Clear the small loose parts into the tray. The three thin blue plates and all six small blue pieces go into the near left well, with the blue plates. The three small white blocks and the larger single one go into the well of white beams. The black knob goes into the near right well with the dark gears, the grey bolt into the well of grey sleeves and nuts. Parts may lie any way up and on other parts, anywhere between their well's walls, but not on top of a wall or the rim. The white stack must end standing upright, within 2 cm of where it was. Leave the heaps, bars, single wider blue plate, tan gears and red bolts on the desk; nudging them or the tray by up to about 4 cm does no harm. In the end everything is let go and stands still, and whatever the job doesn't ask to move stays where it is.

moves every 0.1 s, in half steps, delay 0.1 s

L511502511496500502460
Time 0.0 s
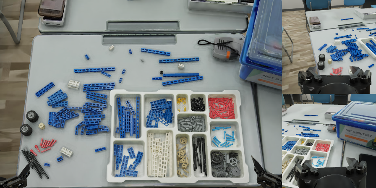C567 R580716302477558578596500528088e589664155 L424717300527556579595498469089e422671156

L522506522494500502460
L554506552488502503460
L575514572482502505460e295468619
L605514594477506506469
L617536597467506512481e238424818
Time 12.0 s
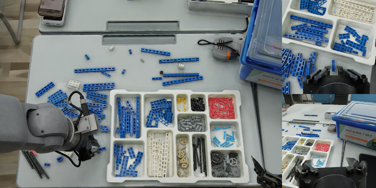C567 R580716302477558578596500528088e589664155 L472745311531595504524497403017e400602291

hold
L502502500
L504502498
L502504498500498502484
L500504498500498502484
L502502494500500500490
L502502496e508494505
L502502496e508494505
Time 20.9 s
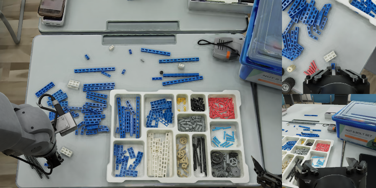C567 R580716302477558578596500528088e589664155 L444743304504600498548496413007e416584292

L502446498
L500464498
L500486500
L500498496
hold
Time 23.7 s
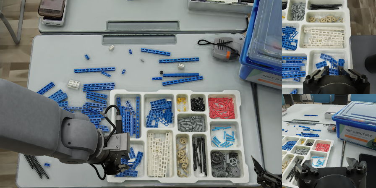C567 R580716302477558578596500528088e589664155 L494741301537593497499497400022e421594300

L498468500
L494456500500502502500
L471464506502510506500
L449476508501518512500e482468473
L406492517503526520500e480470472
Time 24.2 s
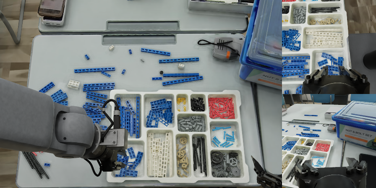C567 R580716302477558578596500528088e589664155 L488733301532595494492497400025e420586295

L386496526504532524500
L367500530506536529500
L365498530508538529500
L380504525506532525500e493484483
L398512521507528521500e485498491
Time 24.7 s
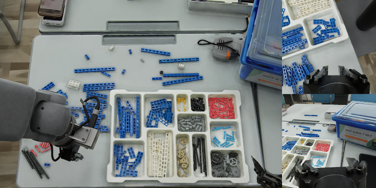C567 R580716302477558578596500528088e589664155 L458733307507600493460497408025e420579290

L437516513505516512500
L462518503502508506500
L484512501
L492504499
hold
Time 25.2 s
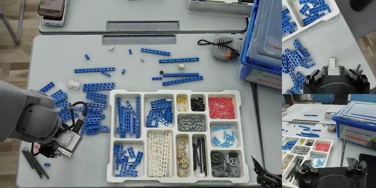C567 R580716302477558578596500528088e589664155 L449736309501600495453496412025e418580290

hold
L498512500
L498524502
L496534498
L496536500
L498530498
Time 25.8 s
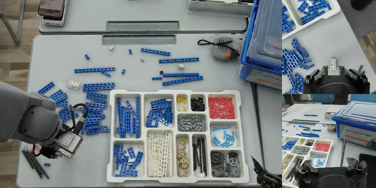C567 R580716302477558578596500528088e589664155 L449742309501600495453496412025e418583293

L500522500
L502512500
L502506500
L500502500500502500475
L500502502500502500475
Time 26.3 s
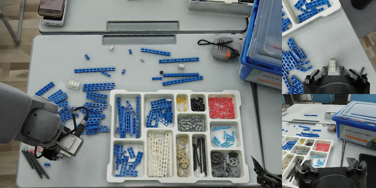C567 R580716302477558578596500528088e589664155 L448745309501600495453496412017e419586295

L500502500500500500484
L500502500500500500488
L500486498500500500488
L500472498500500500488
L502456498
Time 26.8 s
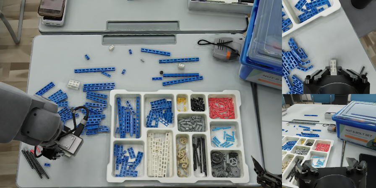C567 R580716302477558578596500528088e589664155 L448743309501600496453496412013e419585294

L500450498e481464464
L500468498e482480477
L504488500
L502498496
hold
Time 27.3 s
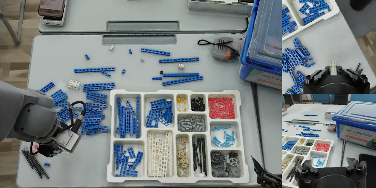C567 R580716302477558578596500528088e589664155 L448736309501600496453497412013e417580289

hold
L514490499
L528480498498500498490
L562482501497502492490
L588490500493500487490
L616496503491500483490
L634500504491502481490e507544535
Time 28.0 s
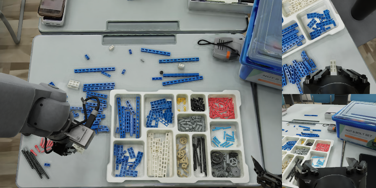C567 R580716302477558578596500528088e589664155 L462733309507599492453496412013e419581291

L642500502491502481490e507554539
L646500501491500479490
L644500503491500479490
L640502502491502481490
L618508503493502483490e513570535
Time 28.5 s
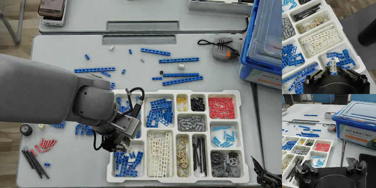C567 R580716302477558578596500528088e589664155 L499733309524595483452497412013e425593300

L596512501495500486490e500576530
L562522499495498490490
L538528501496500496490
L516526501
L506516500e488532505
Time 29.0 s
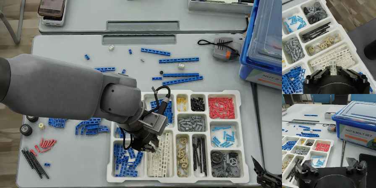C567 R580716302477558578596500528088e589664155 L513738309530593480452497413013e427605306

L502508500e482524501
L504502498
hold
hold
hold
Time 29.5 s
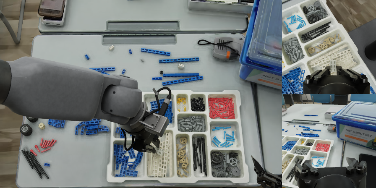C567 R580716302477558578596500528088e589664155 L513739309531593480452497413013e426608307

L500500500500500500514
L500500500500500500511
L498488500500500500509
L498476500
L476468498502496502500e463486483
L454468495504494504500e450482476
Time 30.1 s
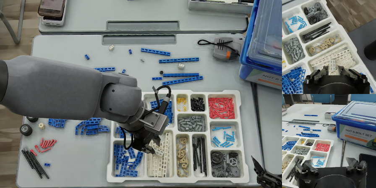C567 R580716302477558578596500528088e589664155 L512736310530593480452497412023e424606305

L415480488503488508493
L385492484505486514493
L359502480505482516495
L353500477507482517500
L347500477505480518500
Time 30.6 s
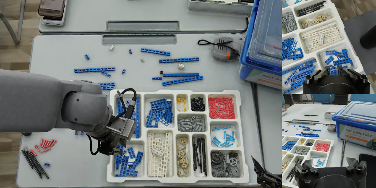C567 R580716302477558578596500528088e589664155 L482733307521597490465498406017e406599293

L349498475505480518500
L351498477505480518500
L353500477503480518500
L375508481501482516500
L395514484501486514500
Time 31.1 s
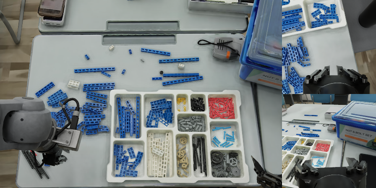C567 R580716302477558578596500528088e589664155 L446734303506600496482497402017e391593277

L435518489499492508500
L467518492500494504500e514486507
L486510499e519484513
L492504497
hold
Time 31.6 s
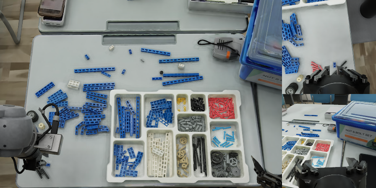C567 R580716302477558578596500528088e589664155 L437737301502600496487496401017e389592274

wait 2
L496504496
L492510493
L493520491e515496517
L495526492e522498526
L492530493
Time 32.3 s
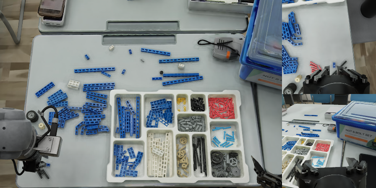C567 R580716302477558578596500528088e589664155 L437739301503600496487497401017e391592276

L496530496
L498524498
L502518500e526498526
L502512500e530490526
L496508498
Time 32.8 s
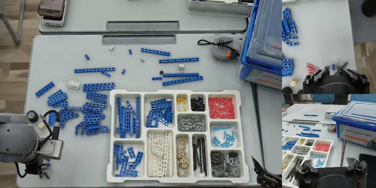C567 R580716302477558578596500528088e589664155 L437745300503600496487497401017e394593281

L496504498500498500484
L496504498500498500484
L496504496498498500491e517492511
Le519490511
L498486498
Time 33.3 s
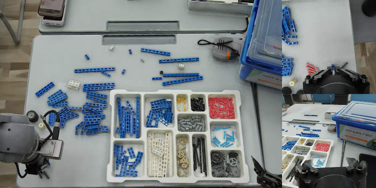C567 R580716302477558578596500528088e589664155 L436746300503600496488496401005e397591282

L498468498
L500450500
L502444500
L502464500e509464483
L502488500e510482497
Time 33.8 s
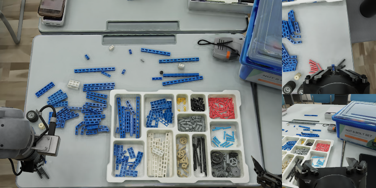C567 R580716302477558578596500528088e589664155 L436736301503600496488496401005e398584278

L498500496
hold
hold
hold
hold
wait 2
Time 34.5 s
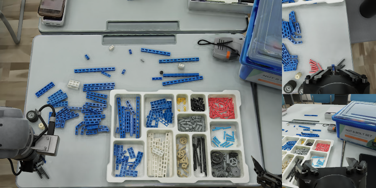C567 R580716302477558578596500528088e589664155 L436736300503600496488496401005e399583278

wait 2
L514488503
L530478504500500496496
L567482513501500488496
L595490515499496484497
L625498519499496480496e521526540
L641500524500496478496e526534550
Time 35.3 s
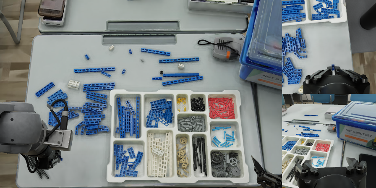C567 R580716302477558578596500528088e589664155 L454733302513599495491497400005e402585282

L647500523500498476496
L647500525500496476496
L637504522500496478496
L627506521499498480496
L591516515499498486496
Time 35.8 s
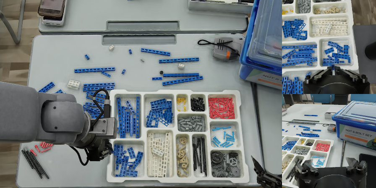C567 R580716302477558578596500528088e589664155 L488733307532595495494497400005e408594293

L563524513501498490496
L530534504
L512538501
L500530502
L498520502
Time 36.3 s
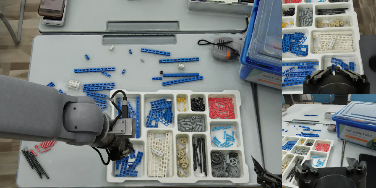C567 R580716302477558578596500528088e589664155 L496740309537593496495498400005e413601299

L500508504
L500504502
hold
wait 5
L500500500500500500514
L500498500500500500514
